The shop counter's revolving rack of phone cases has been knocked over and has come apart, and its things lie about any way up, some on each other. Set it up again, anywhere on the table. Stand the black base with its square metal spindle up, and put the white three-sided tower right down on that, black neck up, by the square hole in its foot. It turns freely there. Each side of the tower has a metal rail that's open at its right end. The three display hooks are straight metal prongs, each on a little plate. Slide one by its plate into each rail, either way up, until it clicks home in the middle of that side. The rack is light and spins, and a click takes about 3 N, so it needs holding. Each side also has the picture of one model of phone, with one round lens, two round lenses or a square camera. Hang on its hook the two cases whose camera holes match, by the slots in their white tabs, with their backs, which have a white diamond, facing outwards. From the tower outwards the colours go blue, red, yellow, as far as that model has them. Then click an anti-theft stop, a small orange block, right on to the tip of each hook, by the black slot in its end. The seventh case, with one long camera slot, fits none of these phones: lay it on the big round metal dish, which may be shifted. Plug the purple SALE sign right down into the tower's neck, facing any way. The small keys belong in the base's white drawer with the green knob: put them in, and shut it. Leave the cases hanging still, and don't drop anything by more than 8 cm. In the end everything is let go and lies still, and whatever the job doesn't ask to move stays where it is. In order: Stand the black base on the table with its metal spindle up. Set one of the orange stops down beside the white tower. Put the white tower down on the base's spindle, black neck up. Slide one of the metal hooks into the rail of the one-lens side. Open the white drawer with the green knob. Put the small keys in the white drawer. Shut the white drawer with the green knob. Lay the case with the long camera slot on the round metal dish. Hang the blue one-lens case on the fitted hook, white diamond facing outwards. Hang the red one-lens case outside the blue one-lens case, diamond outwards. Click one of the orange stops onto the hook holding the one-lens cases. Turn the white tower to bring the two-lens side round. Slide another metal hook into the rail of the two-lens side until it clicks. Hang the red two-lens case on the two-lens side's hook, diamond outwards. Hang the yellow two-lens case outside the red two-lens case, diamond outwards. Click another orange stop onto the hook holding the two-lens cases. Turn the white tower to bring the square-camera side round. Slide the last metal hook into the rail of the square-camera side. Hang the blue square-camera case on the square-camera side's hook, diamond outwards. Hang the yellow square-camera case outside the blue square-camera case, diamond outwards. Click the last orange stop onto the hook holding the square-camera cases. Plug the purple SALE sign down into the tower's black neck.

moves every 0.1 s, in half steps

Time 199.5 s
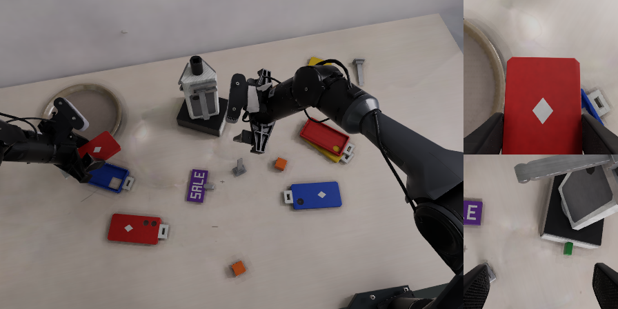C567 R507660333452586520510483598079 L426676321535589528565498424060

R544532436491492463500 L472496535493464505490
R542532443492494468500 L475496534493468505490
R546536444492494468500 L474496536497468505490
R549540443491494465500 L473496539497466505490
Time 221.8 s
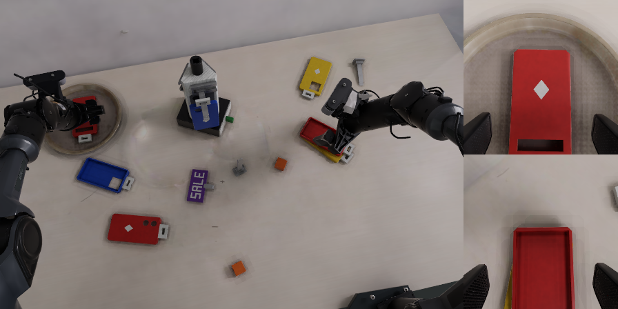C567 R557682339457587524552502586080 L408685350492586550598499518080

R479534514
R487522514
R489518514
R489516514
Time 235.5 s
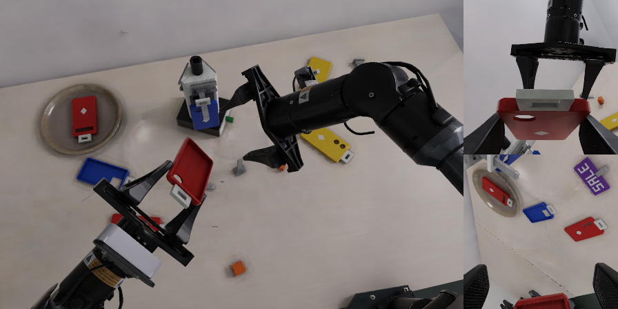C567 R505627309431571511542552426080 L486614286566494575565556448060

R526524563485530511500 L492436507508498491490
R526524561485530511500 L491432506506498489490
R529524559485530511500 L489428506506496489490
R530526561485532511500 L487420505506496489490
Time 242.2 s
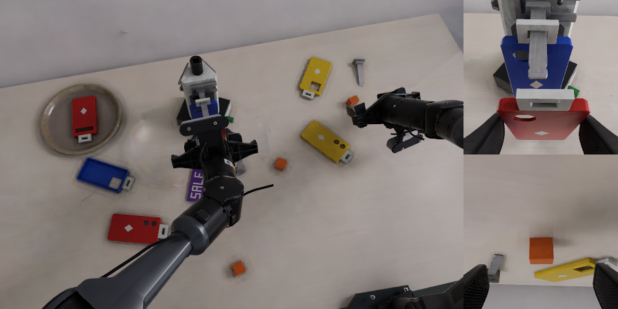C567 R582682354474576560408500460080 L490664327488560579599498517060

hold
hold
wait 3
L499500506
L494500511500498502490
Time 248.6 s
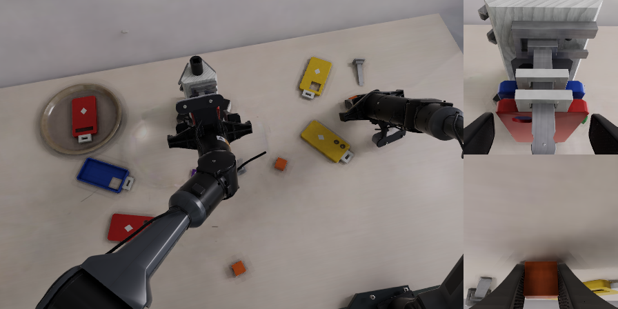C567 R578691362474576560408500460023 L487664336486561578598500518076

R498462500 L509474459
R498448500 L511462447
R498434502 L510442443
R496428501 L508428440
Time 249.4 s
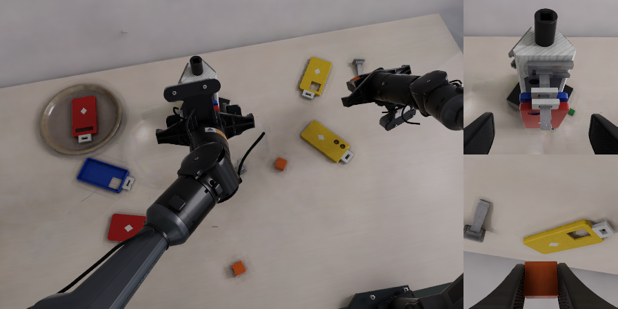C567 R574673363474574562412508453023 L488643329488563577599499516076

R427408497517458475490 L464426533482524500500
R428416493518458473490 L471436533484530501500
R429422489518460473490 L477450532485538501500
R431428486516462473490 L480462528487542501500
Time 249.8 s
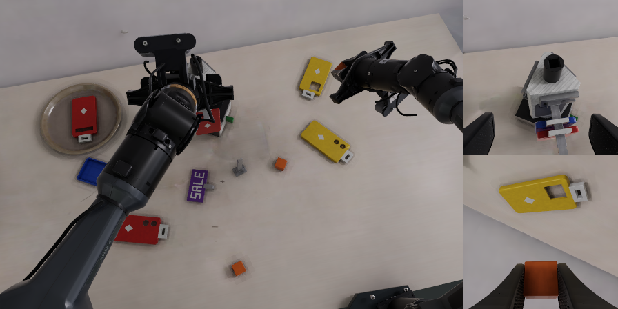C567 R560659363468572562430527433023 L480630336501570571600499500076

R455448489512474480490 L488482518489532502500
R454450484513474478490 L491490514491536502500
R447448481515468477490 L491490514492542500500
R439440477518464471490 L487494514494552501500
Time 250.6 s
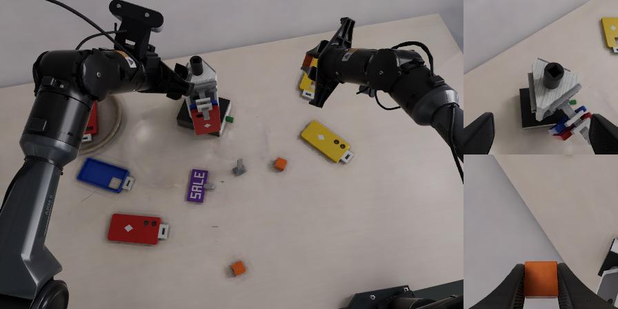C567 R539646356464571561471554421023 L474628342534574558588498452076

R440454463519462465490 L501506504510554492500
R443460460519462465490 L502508509515552489500
R445462458518462465490 L504508511517552487500
R448468456518464463490 L514516519519548486500
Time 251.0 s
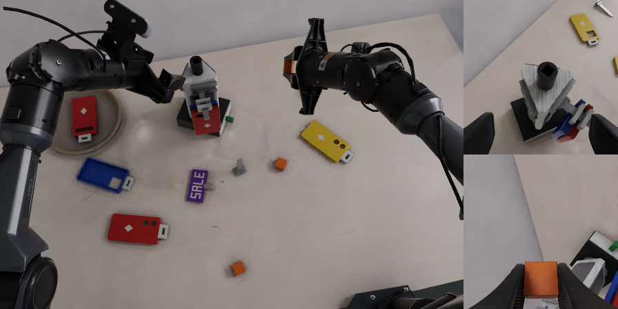C567 R529641350464572559499563423023 L472631344553568551571497430076

R450472455518464463490 L521522527522546484500
R454478454518464463490 L540530533519534486500
R459484453518464463490 L556536536513522488500
R463488453518466461490 L561534533508512493500
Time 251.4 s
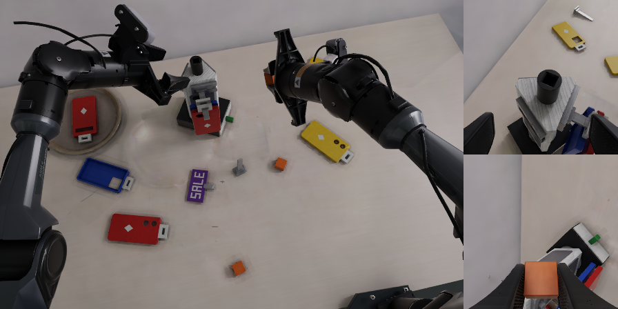C567 R519640342466574558528567431023 L476638350565561546559499419076

R465494452519466459490 L563530533505506495500
R469502451517468459490 L561524529505504497500
R474508450515468458490 L557522528
R477512452515470456490 L539512518
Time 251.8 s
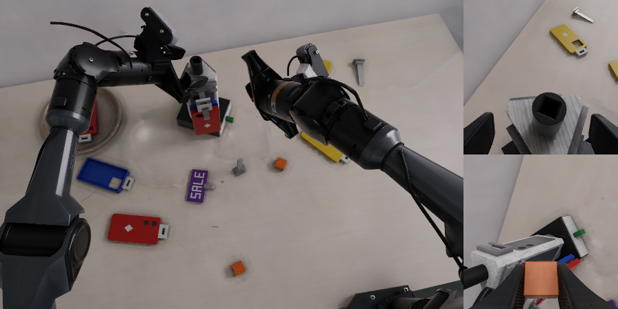C567 R512641334470576558554564444023 L484644355566560546557500418076

R479514453517470457490 L523502509
R483516456519470457490 L514494501
R484518458519470457490 L510490500
R486516460519472459490 L510490500
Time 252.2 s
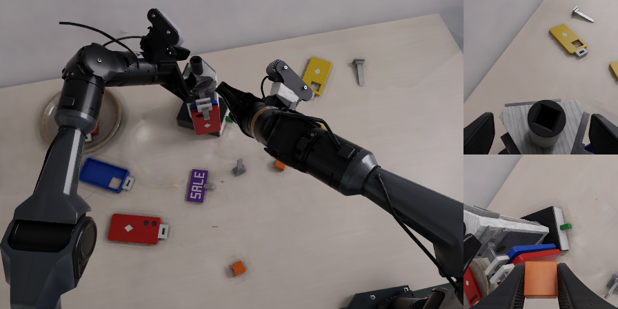C567 R508644327475576560573555460023 L485645356566560546557500418076

R485516462519472459490 L510490500
R487520465521472457490 L508492500
R487524467521472457490 L506494499
R486524469522472455490 L504498499
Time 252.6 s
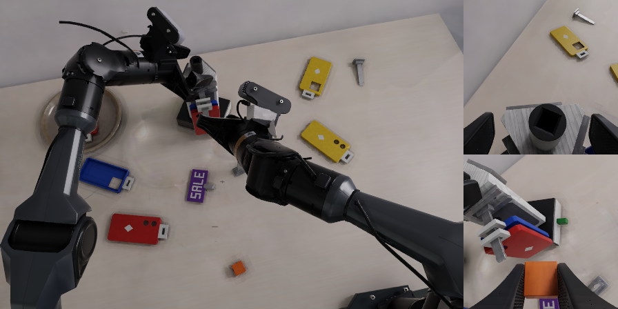C567 R503647320480574564590540482023 L486644356566559546557501418076

R486522470523472458490 L504498499
R485520474525472458490
R486520479527472459490
R482518486527472459490
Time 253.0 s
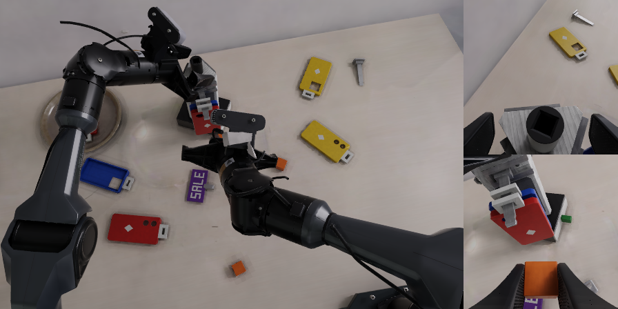C567 R498651315482569570598522503023 L486644356566559546557500418076

R478516489527472461490
R478512510524476464490
R480508527520480472490
R485502532517486479490
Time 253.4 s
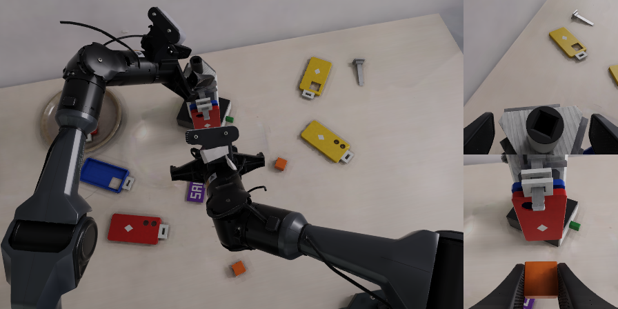C567 R493655314483565574598504519023 L486644356566559546557500418076

R493492535513494488490
R497490536508498493490
R501488535
R501490533
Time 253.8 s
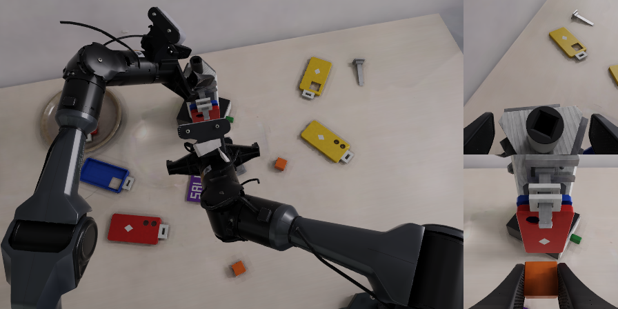C567 R491654319484563576598499521024 L486644356566559546557500418076

R502492529
R501494527
R501496525
R502496521
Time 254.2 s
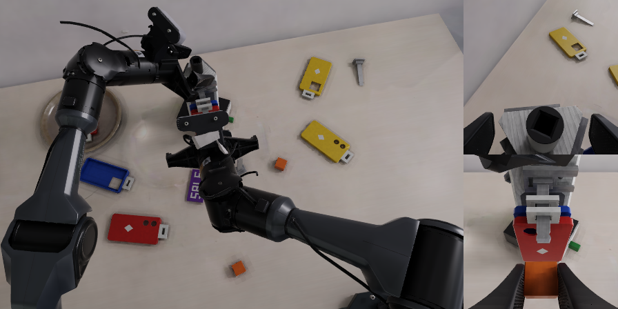C567 R491654322485563576598499521024 L486644356566559546557500418076

R503496515
R504494511
R504494509
R504494509
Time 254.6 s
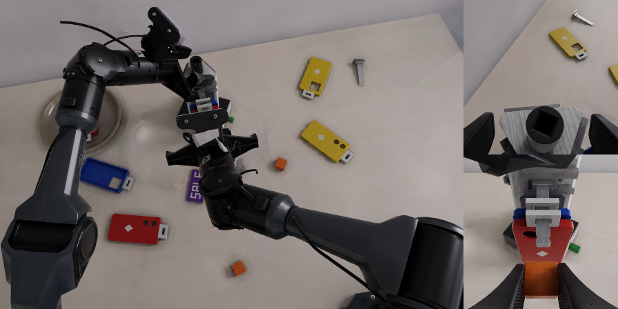C567 R491654322485563576598498521024 L486644356566559546557500418076

R504494509
R503496507
R502498502
hold
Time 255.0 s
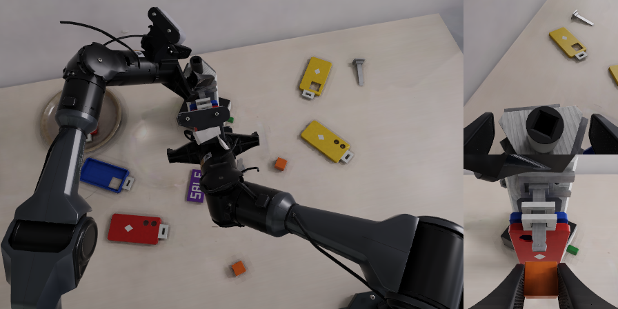C567 R492654323485563576598499520024 L486644356566559546557500418076

hold
L500500500500500500460
L500500500500500500460
L498500500500500500460
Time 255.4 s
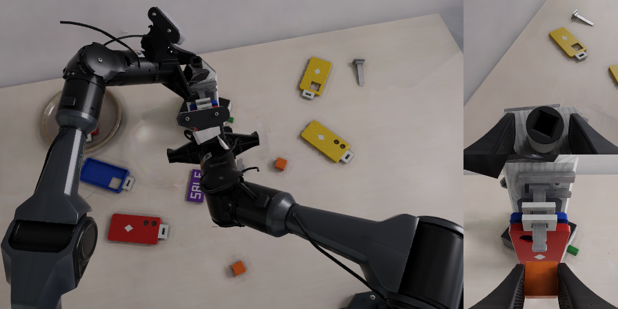C567 R492654323485563576598498521024 L486644356566559546557500418036

L500500500500500500460
L500500500500500500472
L498500500500500500478
L498500500500500500478
L500500500500500500477
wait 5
R496496507
R492494517498500502490
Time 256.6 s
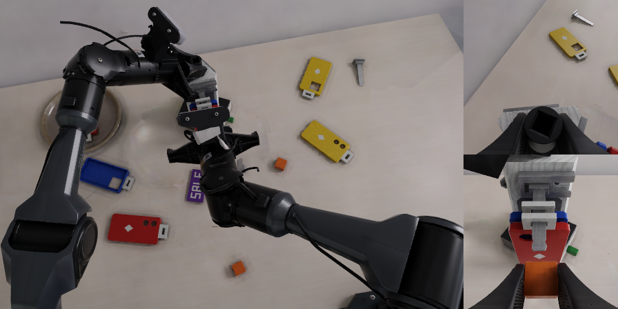C567 R491653324485563577598498521024 L486644356566559546557500418024

R492494519
R494498517
R497504516
R495504515
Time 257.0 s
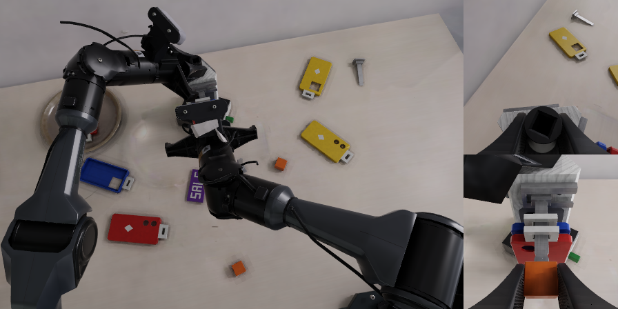C567 R491652326484563576598499521024 L486644356566559546557500418024

R496502518
R496502522
R498500520
R496498520
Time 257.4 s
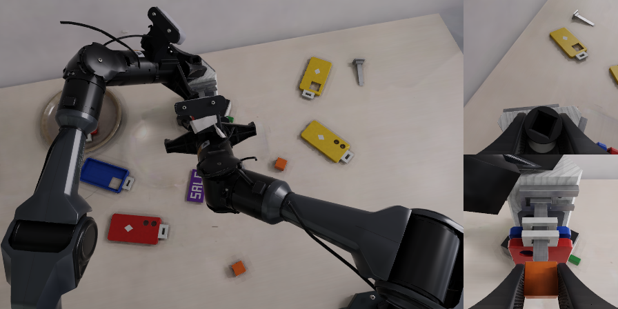C567 R490653328485563576598498521024 L486644356566559546557501418024

R494496519
R496496520
R497498514
R498498510
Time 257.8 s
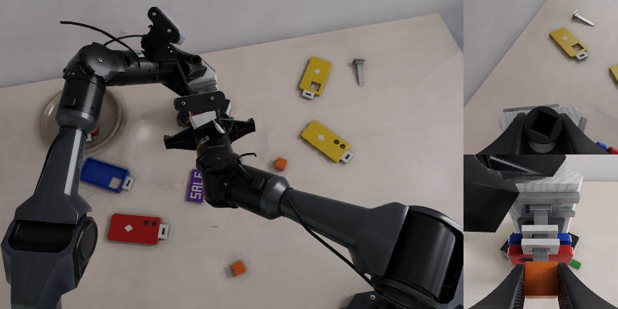C567 R490653330485563576598498521024 L486644356566559546557501418024

R497500505
R497498505
R497498505
R499498506
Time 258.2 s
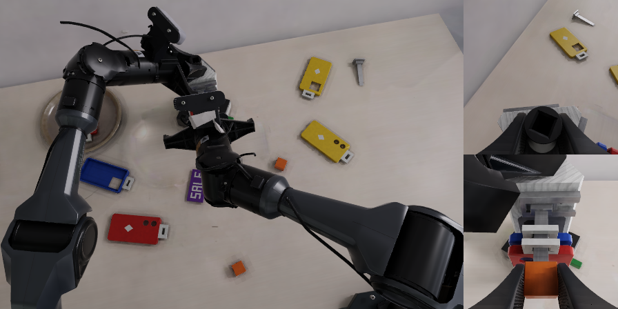C567 R490653330485564576598499521024 L486644356566559546557501418024

R499498506
R501500506
R501500504
R501500504
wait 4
R500498502502500500518 L502500498498500500532
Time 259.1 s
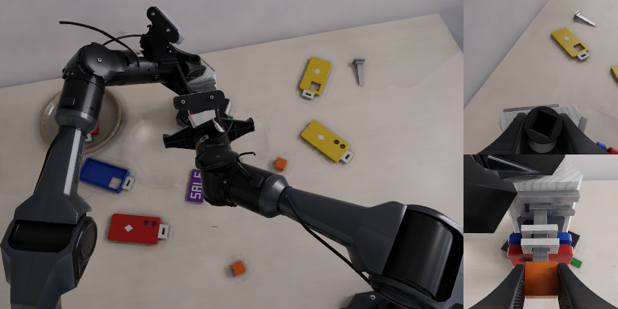C567 R490653330485564576598499521025 L486644356566559547557501418027

R500498502502500500518 L502500498498500500532
R500498500500500500514 L500500500500500498526
R500504492 L495500505502498500507
R498504489 L492502507
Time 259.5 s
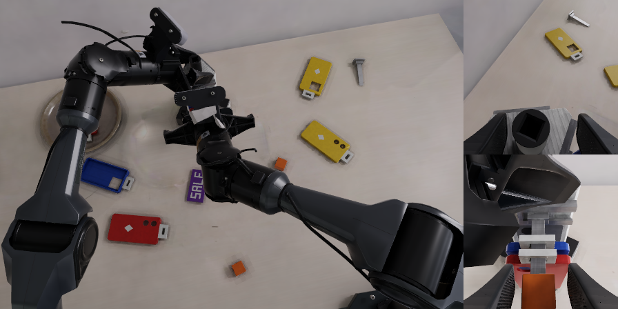C567 R490652332484563576598499521040 L487644355567559545556499417055

R500506490 L492502507
R500506490 L492502507
R502496480 L495502503
R503488468 L498502502
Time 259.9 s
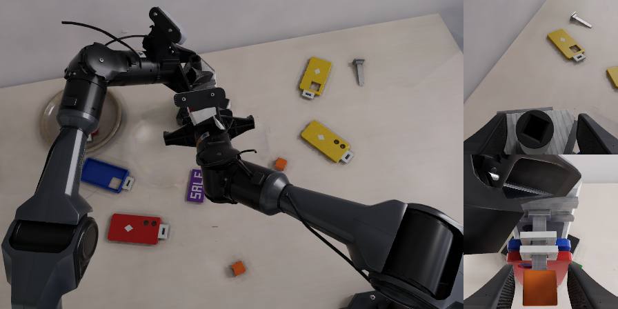C567 R489653331484563576598500521040 L487644356567558546557499418055

R505474454
R513460449
R518458451501496494500 L487492495
R522462453503490486500 L476484489
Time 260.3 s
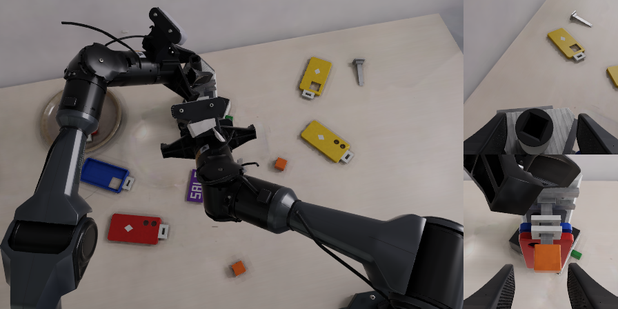C567 R490648324483563575597499522040 L487644355567559546557499418055

R520476463505482475500 L463474480
R518486473507474467500 L454466474
R518496481508470463500 L450458465498498500500
R517502485508468461500 L447454458
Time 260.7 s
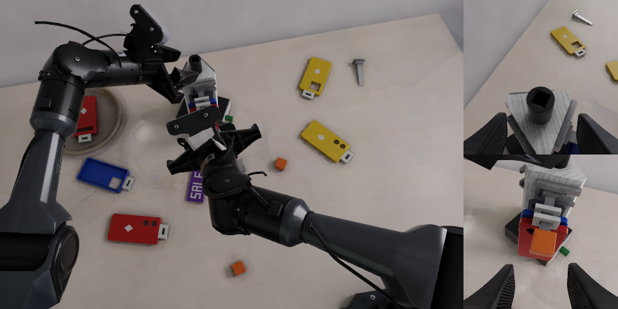C567 R492646319483564575591481537040 L479638351565559547558501419055

R516504491508468461500 L461446451491488504500
R513504495508466461500 L474442448484478509500
R511504496510466463500 L491448457481466510500
R509504496510464463500 L503460466480458510500
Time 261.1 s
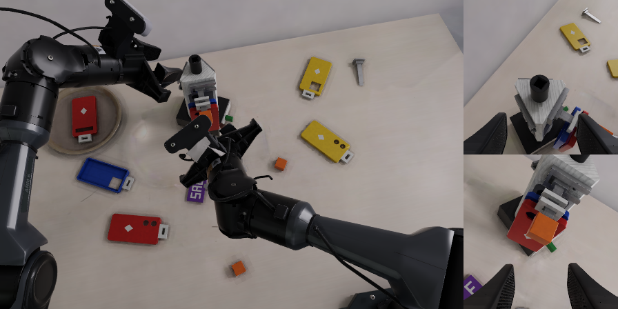C567 R495648317484565574576460551040 L474627344555565552568501427055

R509506498510464463500 L513474476482454508500
R510504500510464463500 L515480487486450507500
R510504502510464463500 L511482494491448504500
R512504502512464464500 L509482496494446501500
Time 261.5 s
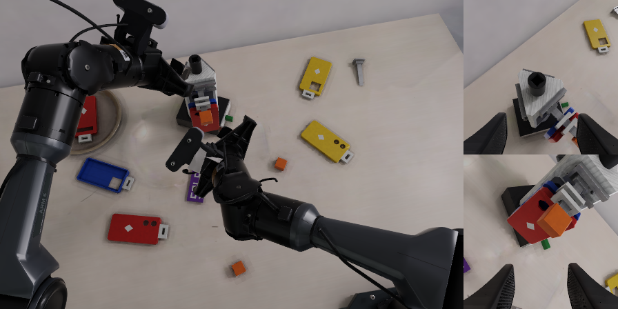C567 R496650317483566573553444563040 L477623341536572559585501447055

R512506502512464464500 L509486498498446500500
R510506502512464464500 L509488496500446498500
R509508504509464465500 L511496496503448496500
R509508504509464465500 L511502494505448495500
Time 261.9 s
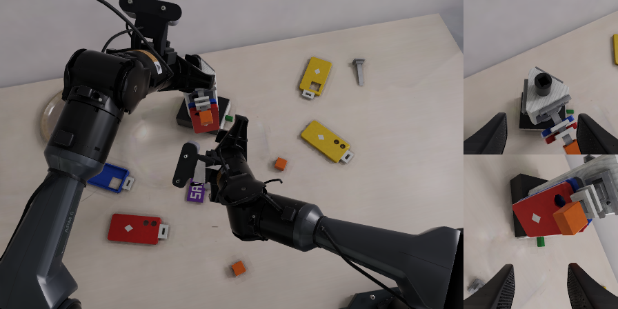C567 R497652317483566573530433568040 L479622340519572566595502470055

R512508502509464465500 L513510497509448496500
R512508502511462466500 L515512497513448495500
R510510502511462466500 L518522500517450495500
R510510502511462466500 L522530504520452494500
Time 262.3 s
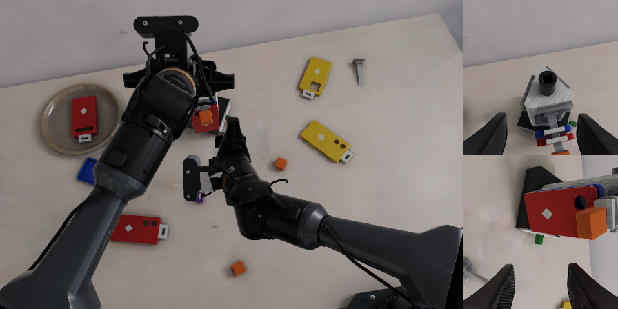C567 R498656316481567571498427568040 L482625338498567574600502501055

R510510500509464465500 L524544523522460494500
R510510500509464467500 L524560542521468496500
R508502502507474477500 L515554536515480499500
R508504502507474477500 L501552545508488500500
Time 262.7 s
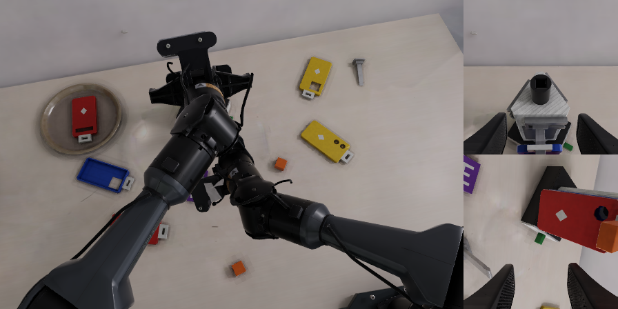C567 R499658316480568570472427563040 L486632343486560579599500517055

R510506502507470475500 L491544555504492499500
R512510500508464469500 L487542561
R513512499509462467500 L481540561
R511512498511462468500 L482538558
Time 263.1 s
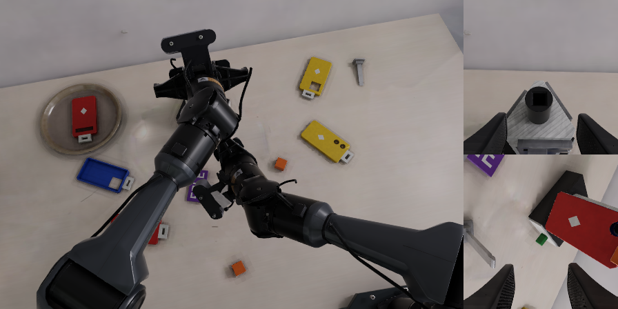C567 R500661316479570569449433553040 L485639351485559580598499519055

R511512498511462468500 L485536554
R511514498509462467500 L491524535
R511514498509460467500 L494514519
R513514497508460469500 L496506509
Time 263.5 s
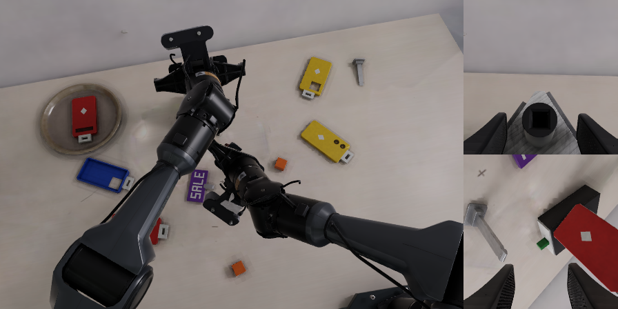C567 R502665315478571567427443537040 L484643356485559579598499519055

R513516497508460469500 L496502507
R513514497508460469500 L495504505
R511514496508460469500 L495506505
R513514495508460469500 L495506505
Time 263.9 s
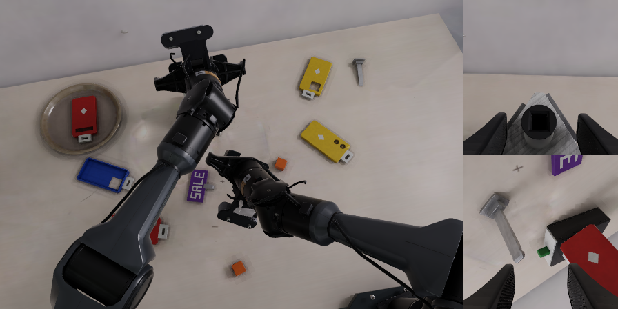C567 R503668313476573564411457516040 L484643356485559580598499520055

R513516495508460469500 L495504503
R514516493508458469500 L498502502
R514516493508458469500 L500498502
R514516493508458469500
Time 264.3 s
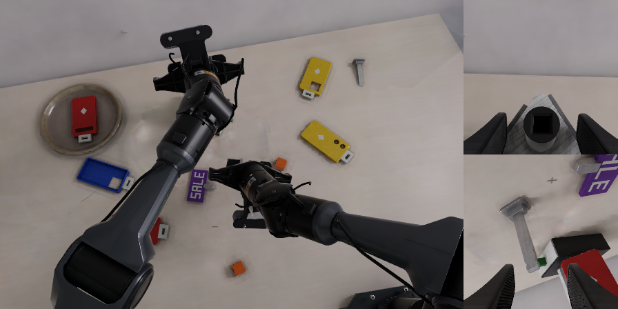C567 R505672312475575561404473494040 L483643357484559580598499520055

R514516493508458471500
R514516493508460473500
R512514492507464477500
R511510494506470481500
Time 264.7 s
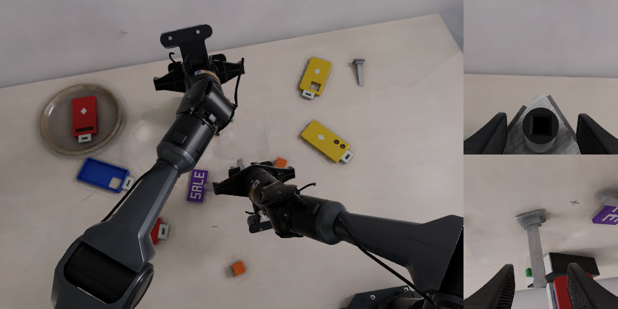C567 R506675310474577558405488473040 L483643357484558580598499520055

R509510494506472483500
R511510494506472483500
R511510494506472483500
R509506496505480487500
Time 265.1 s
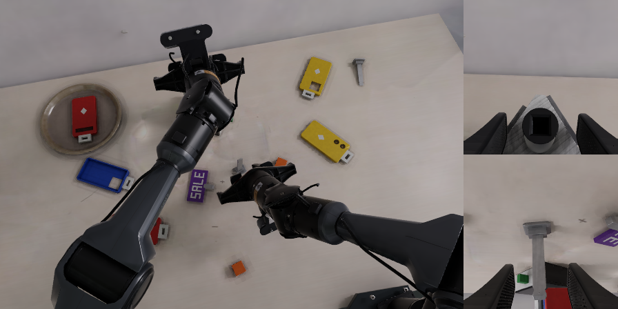C567 R508678309473578556409498458040 L483643357485558580598499520055

R507502497504488493500
R504498501500494498500
R504498501
R504498501
